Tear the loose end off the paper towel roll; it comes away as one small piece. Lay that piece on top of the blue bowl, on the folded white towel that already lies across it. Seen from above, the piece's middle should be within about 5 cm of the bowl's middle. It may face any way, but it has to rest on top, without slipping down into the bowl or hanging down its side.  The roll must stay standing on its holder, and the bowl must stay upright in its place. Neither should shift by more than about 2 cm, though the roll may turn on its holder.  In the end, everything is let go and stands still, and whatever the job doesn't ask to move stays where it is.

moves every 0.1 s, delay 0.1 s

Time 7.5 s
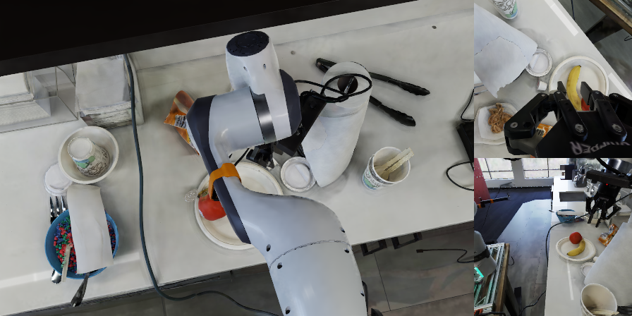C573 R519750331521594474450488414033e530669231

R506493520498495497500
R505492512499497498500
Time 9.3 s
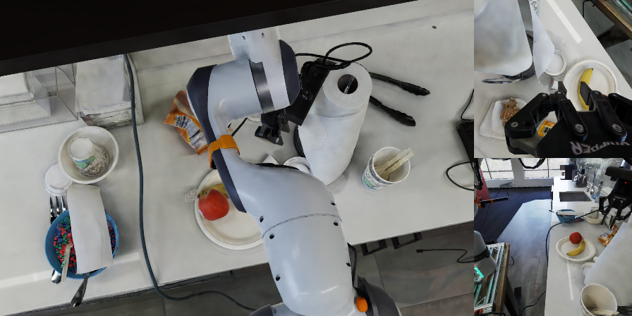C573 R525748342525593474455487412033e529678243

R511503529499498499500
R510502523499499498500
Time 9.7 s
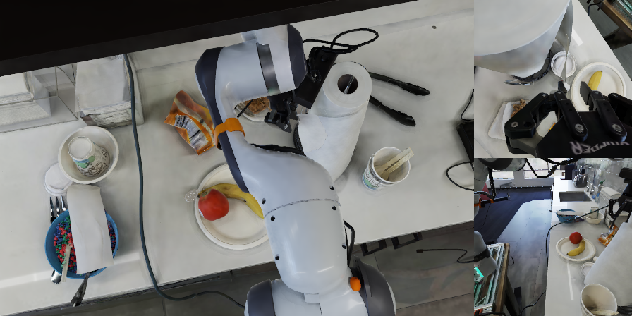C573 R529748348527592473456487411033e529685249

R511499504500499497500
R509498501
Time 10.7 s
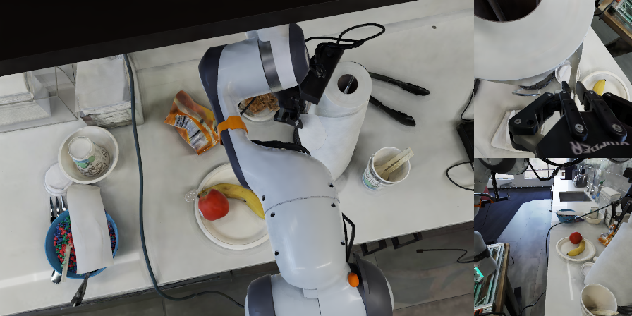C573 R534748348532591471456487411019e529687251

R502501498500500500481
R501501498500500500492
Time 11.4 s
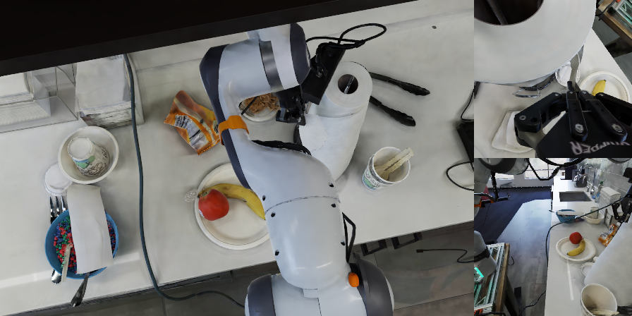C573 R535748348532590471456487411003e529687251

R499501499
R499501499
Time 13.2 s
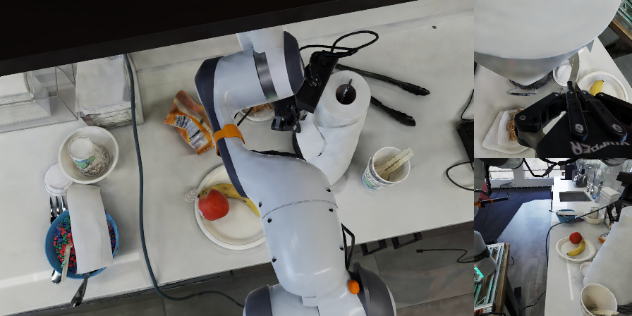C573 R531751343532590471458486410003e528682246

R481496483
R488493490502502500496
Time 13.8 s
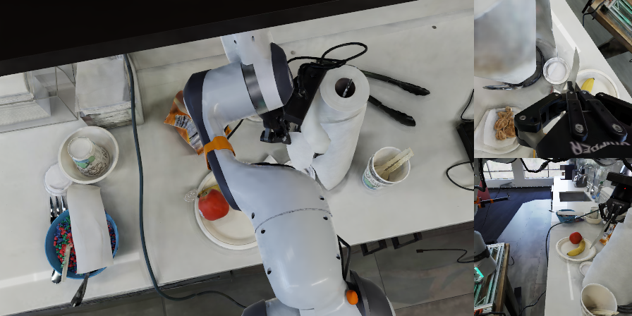C573 R527751338532590470458486410003e527678242

R499496503502502500496
R499497502
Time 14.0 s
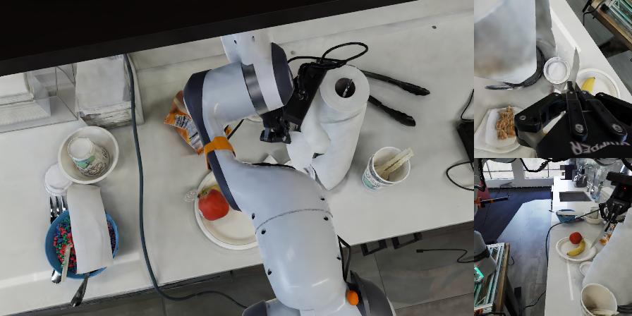C573 R526751339532590471457487411003e527678242

R500498502
R500499502
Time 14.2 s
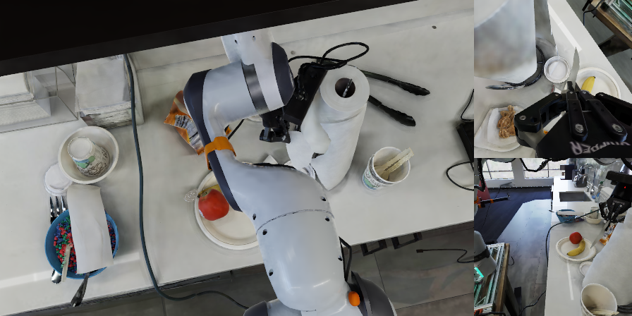C573 R526751339532591471456487411003e527678242

hold
hold
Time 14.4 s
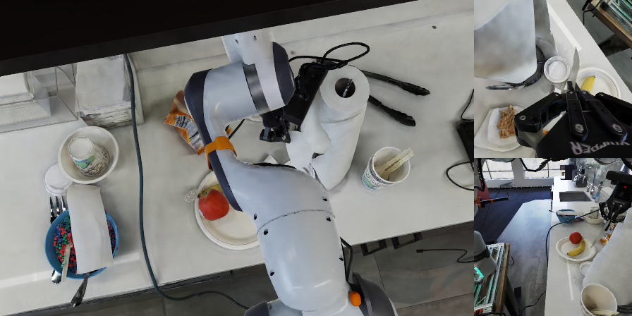C573 R526751339531591471456487411003e527678242

hold
hold
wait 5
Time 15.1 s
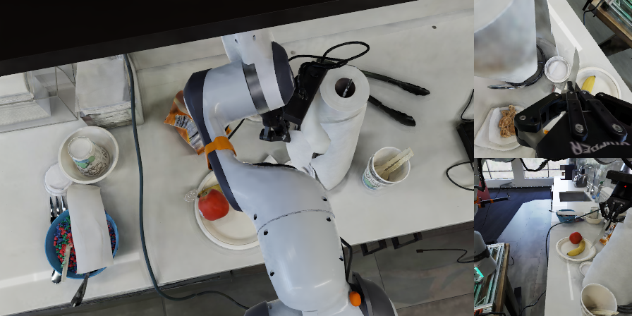C573 R526750339532591472456488411003e527678242

hold
hold
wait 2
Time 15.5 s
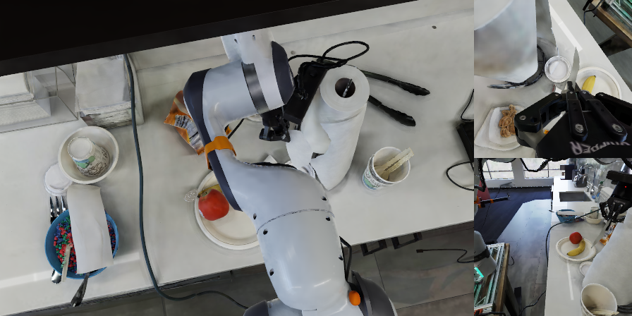C573 R526750339532591472456488411003e527678242

hold
hold
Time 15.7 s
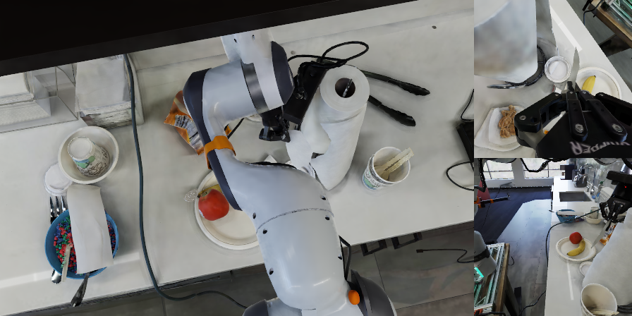C573 R526751339532590471456487411003e527678243

hold
hold
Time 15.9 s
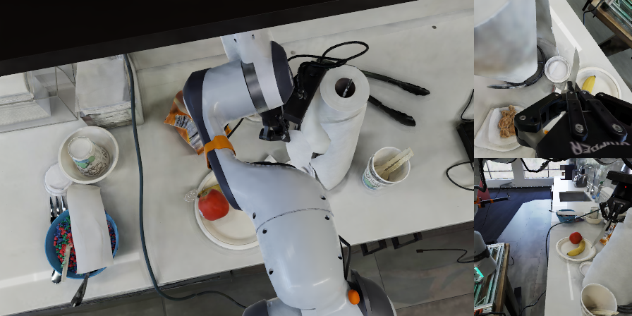C573 R526750339532590471456487411003e527678243

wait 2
R495499492504504500496
R490498485508507500496
R478496471515513501496
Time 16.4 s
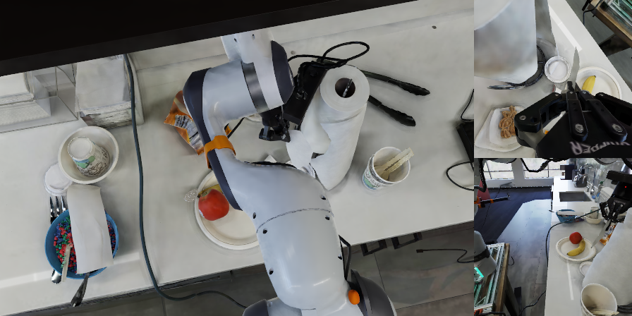C573 R526751340532591472453489412003e527677242

R468494457521518502496
R459492444524521504496
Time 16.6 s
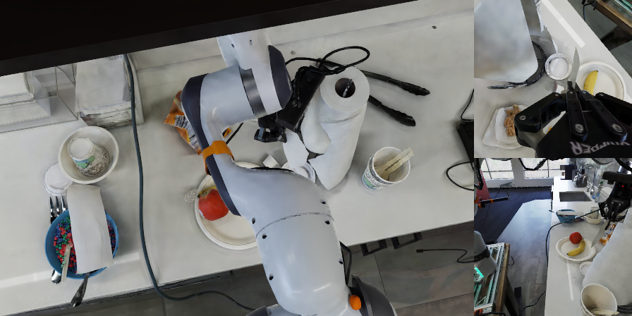C573 R521750338530593478446497416003e527673237

R456491436525523506496
R452494433525523509496
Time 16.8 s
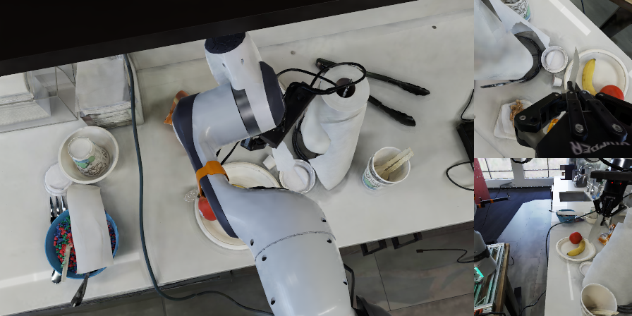C573 R514748333527595486437507423003e529666227

R450498433525523511496
R447501436524523513496
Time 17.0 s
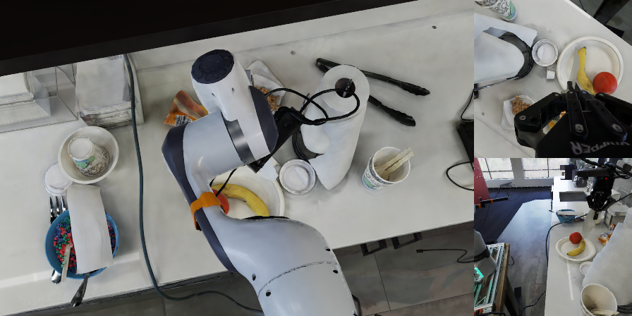C573 R505746326522598496428513432003e532661217

R444503439523523515496
R442505443521523518496
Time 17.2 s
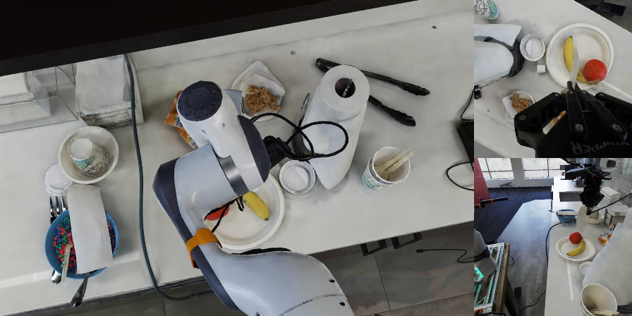C573 R495746320516599505419516443003e535657208

R440506447520522520496
R440508452517522523496
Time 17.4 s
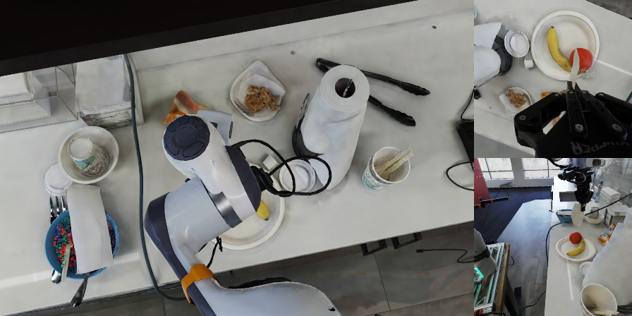C573 R485746314508599514412514454003e537655201

R439509455515522525496
R439511459511522528496
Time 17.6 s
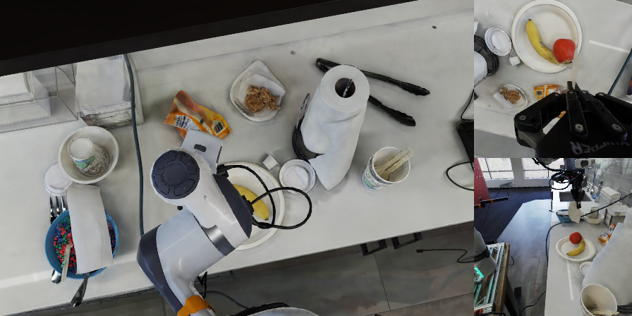C573 R474746310499597523407508465003e539654196

R439512461508522529496
R441514465505522530496
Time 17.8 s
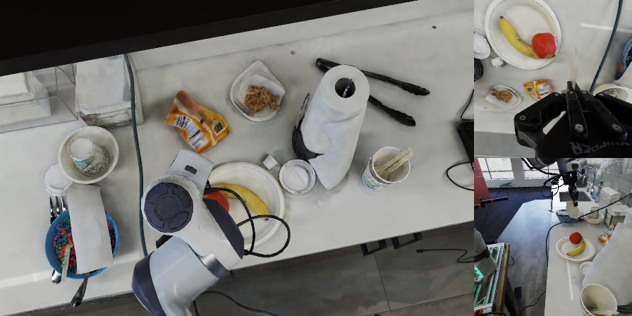C573 R466747306491596528404499472003e540654194

R443515468503522531496
R446518472501522531496
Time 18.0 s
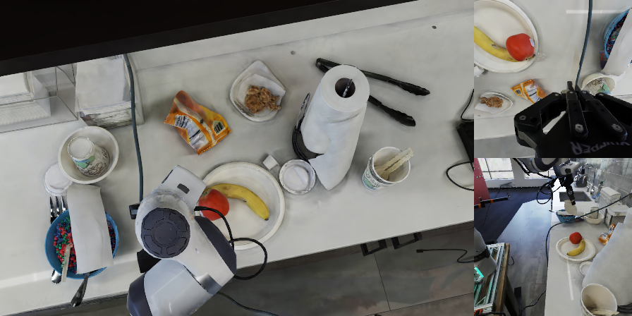C573 R454749302478591534403482484003e539654193

R449520476499522530496
R452524481498523529496
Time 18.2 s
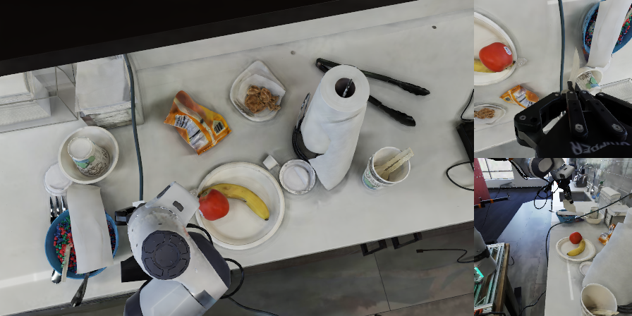C573 R447750299470588537405471492003e538654193

R454527484497523529496
R459530488495523529496
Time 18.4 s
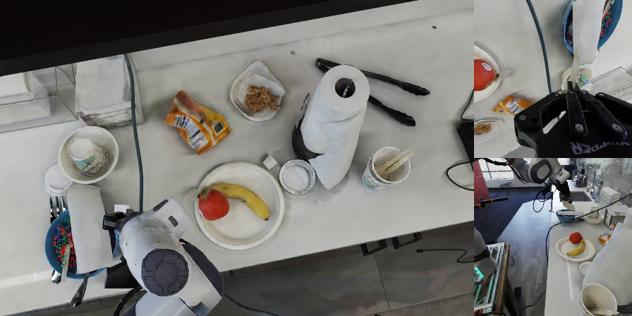C573 R436753297460582541411454505003e534655196

R464532491495522529496
R473530494494520527496
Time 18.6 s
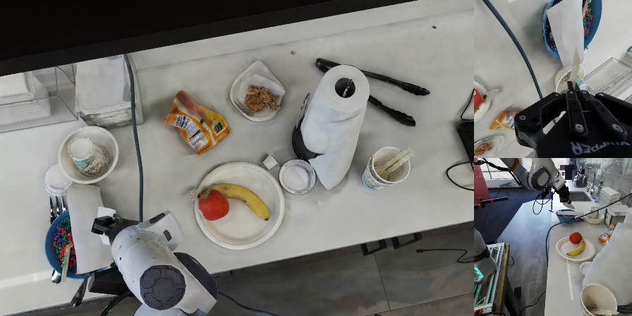C573 R431756295455578543417445512003e531655199

R478529495495518524496
R485524495496515518496
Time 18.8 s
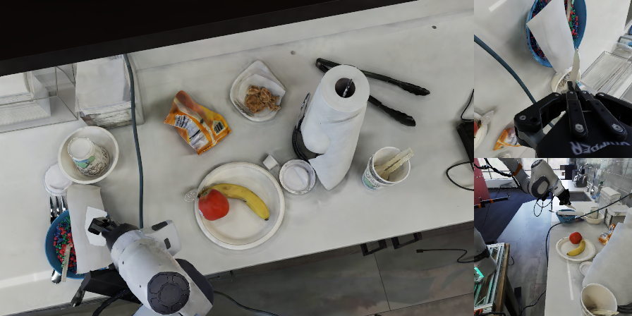C573 R424761295447571545430433524003e525658205

R492519498497512515496
R500513501498510511496
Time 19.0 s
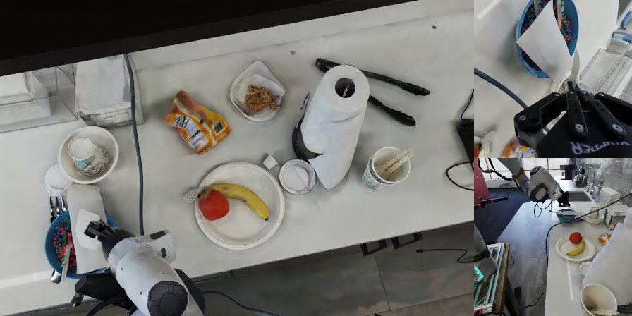C573 R421765294444568547437428529003e522660208

R502508501499508509496
R504504500499506506496
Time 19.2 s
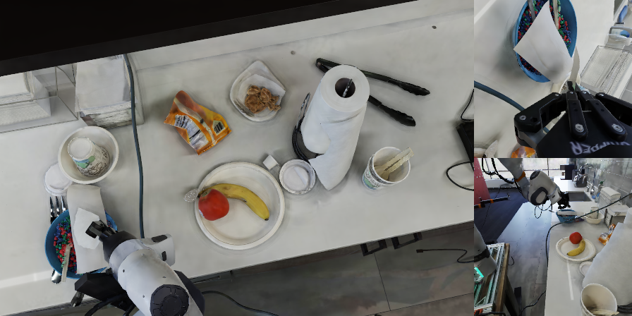C573 R421766294443566548441426532003e520661210

R505501499499504504496
R506499500500503503496
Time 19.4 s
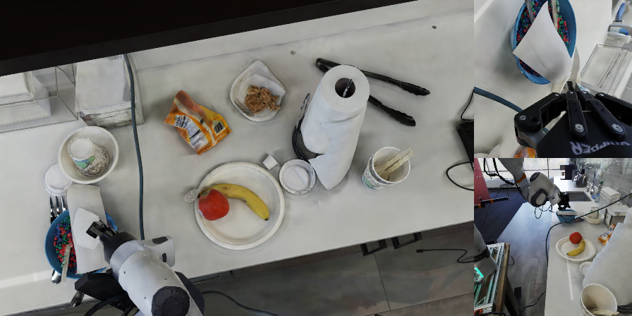C573 R420767294442566549442425533003e519661210

R506498500500503502496
R506498500501503502496
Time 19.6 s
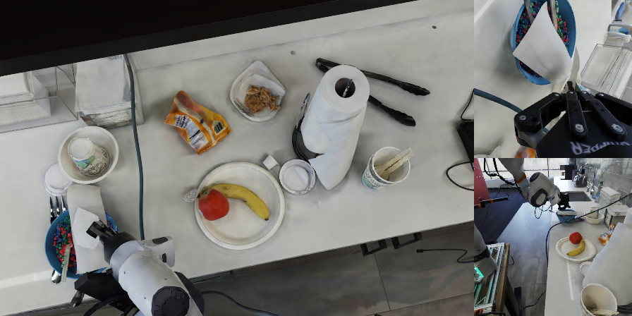C573 R420767294442566549443425533003e519661210

R507499499500503502496
R506500498
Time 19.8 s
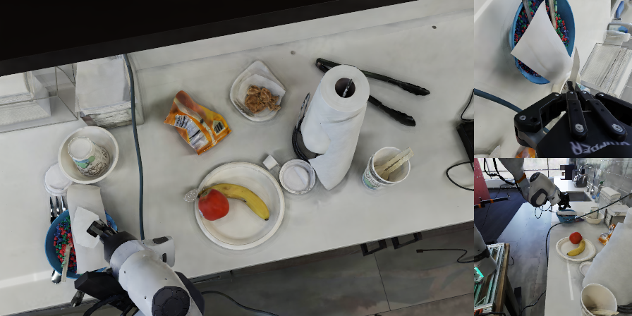C573 R420766295442565550444424534003e519661210

R506501497
R505502497
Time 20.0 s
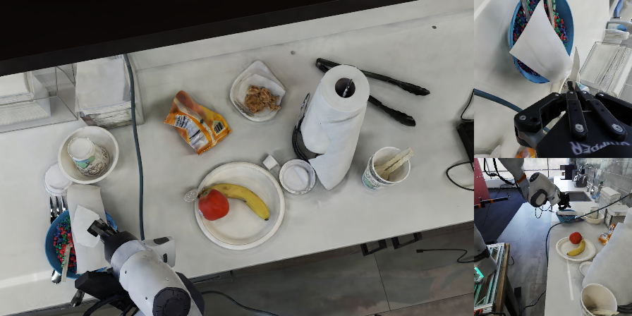C573 R421766295442565550445424534003e519661210

R504501497
R502500498
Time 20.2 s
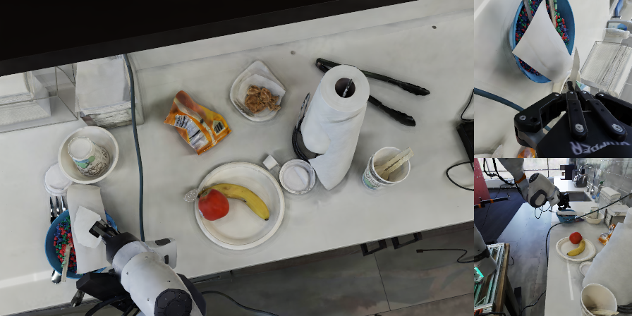C573 R422767294442565550445424534003e519661210

R501499499
R500498499
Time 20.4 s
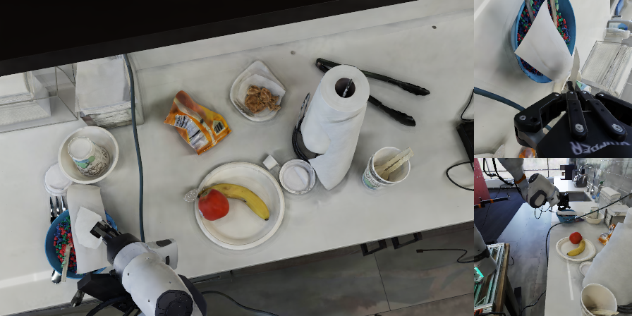C573 R422767294442565550445424535003e519661210

R500498499
R500498499
R500498499
R500498500
R500498500
hold
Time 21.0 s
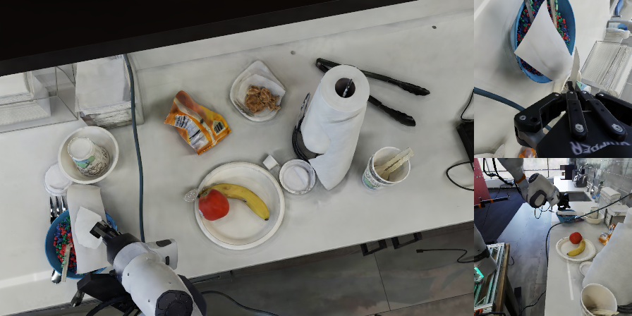C573 R422767294442564550445424534003e519661210

hold
hold
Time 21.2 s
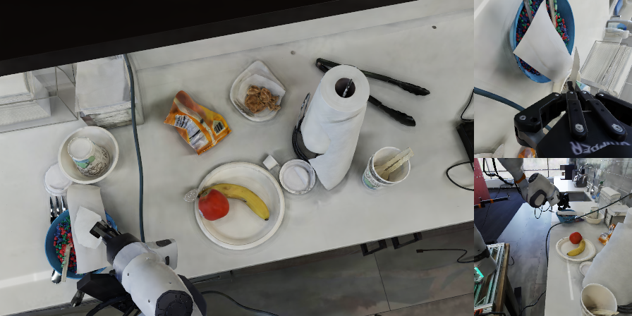C573 R422766294442564550445424534003e519661210

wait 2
R499506497
R497511495500499500496
R497512495
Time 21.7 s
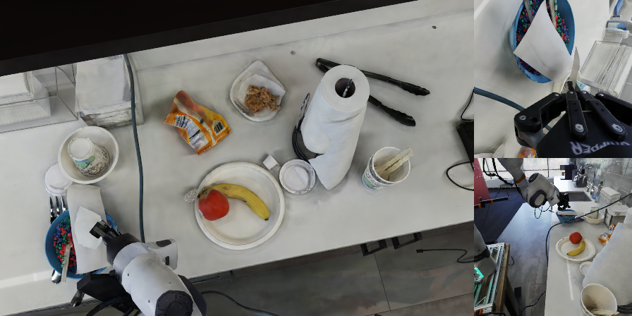C573 R422767294442564550445424534003e519661210

R496512496
R496510500501499500514
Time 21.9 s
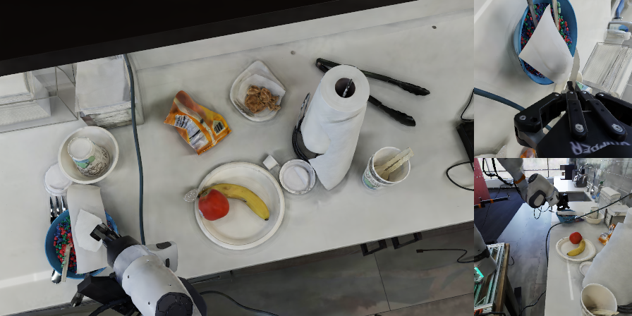C573 R422768292442565550444424535003e519661210

R495508501501499501509
R496506503501499501508
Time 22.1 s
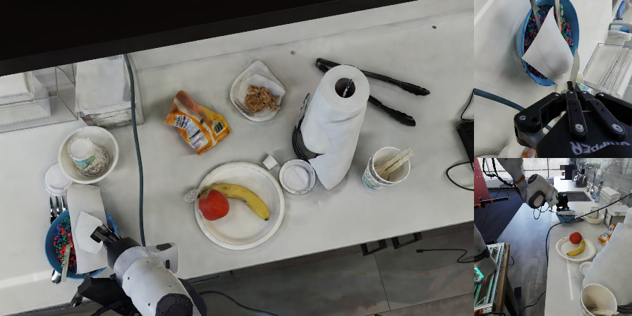C573 R422769292443565549444425535009e518661210

R496505503
R496504503
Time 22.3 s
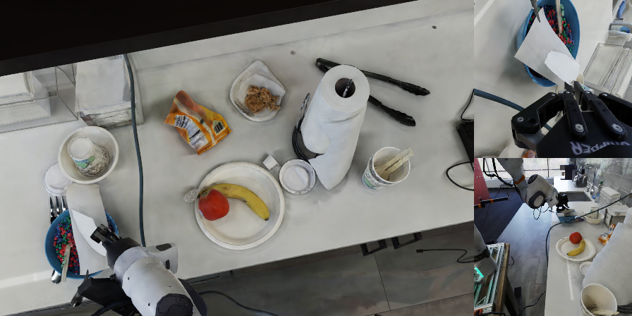C573 R422769292443565549444425535012e518661210

R496504504
R496504503
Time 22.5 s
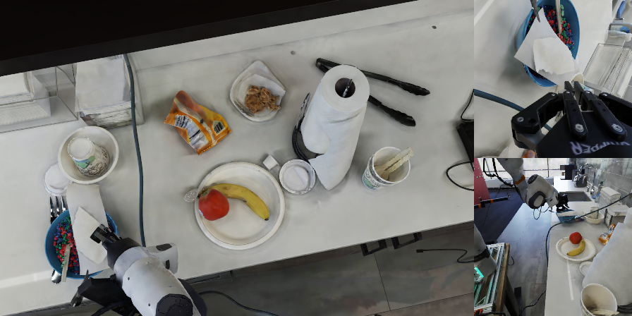C573 R422769292442565549444424534012e518662210

R497503504
R497501504
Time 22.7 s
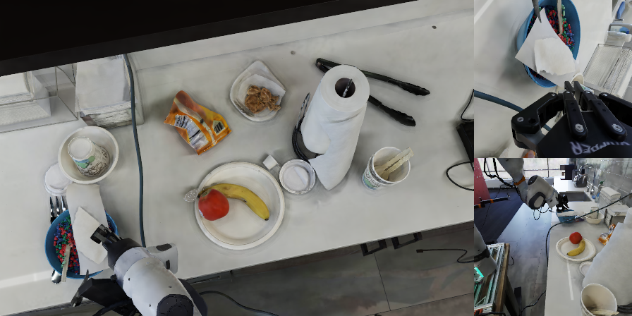C573 R422770292442565549444424534012e518662211

R497499503
R497498502
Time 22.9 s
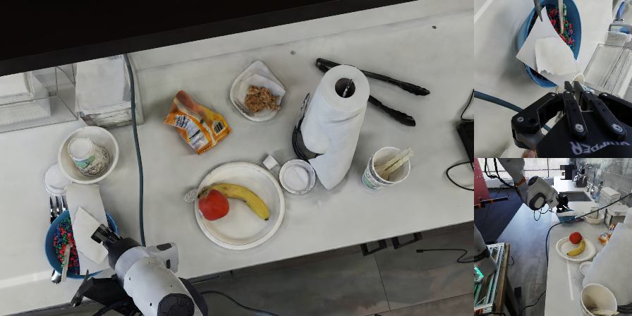C573 R421771292442565549444424534012e517662212

R499499499499500498512
R502501497498500497512
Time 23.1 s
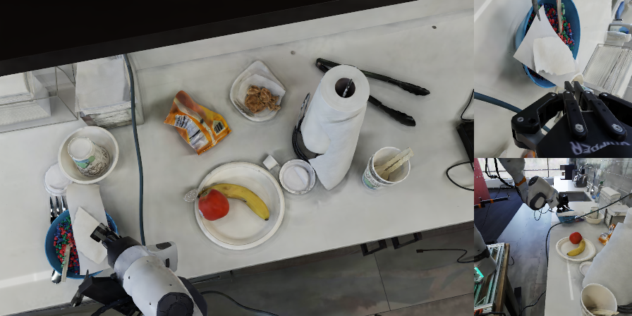C573 R421770293441564549445424533014e517662212

R508504493495500493519
R513504489493500491510
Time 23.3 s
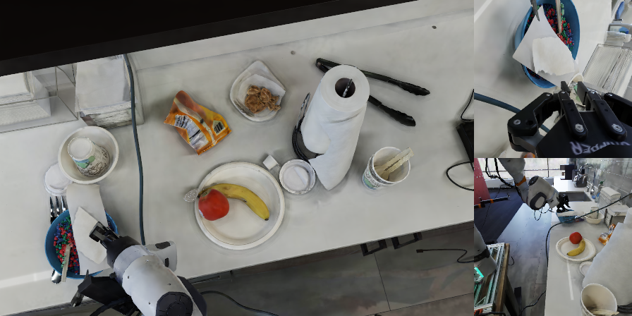C573 R421771292442566548444425534025e517662212

R520499483490500487515
R527492478489500485506
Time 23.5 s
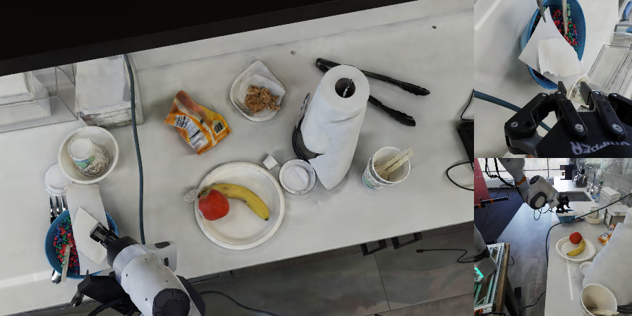C573 R422773292445569547441428537034e518662211

R518483476489498489505
R513478475490497493500
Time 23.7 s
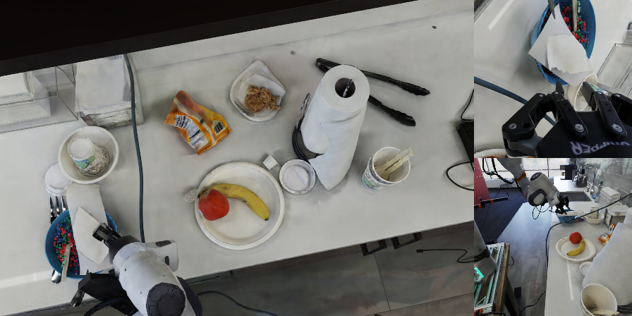C573 R425772290451576542435436541040e520660206

R516482479492499493500
R520490485495501493500
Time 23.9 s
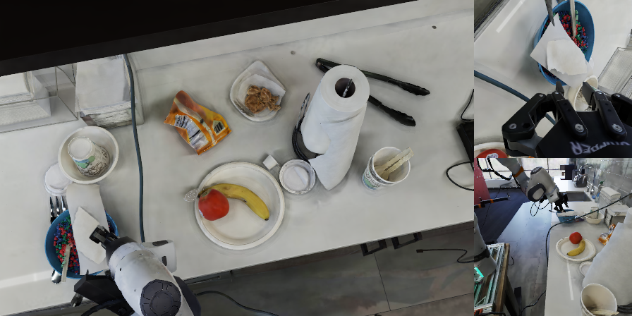C573 R425769288451578539433438541040e523658203

R529486482492503489500
R533473479490503487500
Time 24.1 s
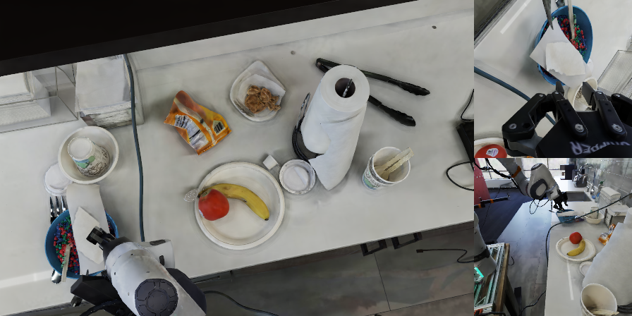C573 R426768287454580538431441542040e526657202

R533455476488502486500
R526446478489501489500
